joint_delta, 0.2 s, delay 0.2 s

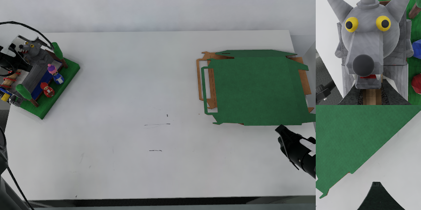R joints -16 49 -37 18 50 21, 219 -302 177, 63 9 -77, -53 -68 -51, 0. L joints 20 116 -104 -16 65 54, 469 417 145, 37 -5 -93, -45 -88 -13, 18. Camera 4 -3 850, 42 1 -91, 0 -100 -1

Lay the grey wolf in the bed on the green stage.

R503520503522482494500 L505494490504489494482
